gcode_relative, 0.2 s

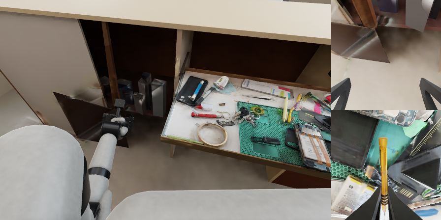R 337 -500 52, -2 1 -100, 100 -10 -2, 9. L 598 273 -195, 75 13 -65, -1 -98 -21, 89. Base. Camera 63 60 419, 70 -2 -71, -2 -100 1

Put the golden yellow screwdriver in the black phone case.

T1 G91 G1 X19.5 Y35.4 Z20.0 A0.0 B-0.3 C4.5 S0.0
M100 (base) 0.0 0.0 -0.1
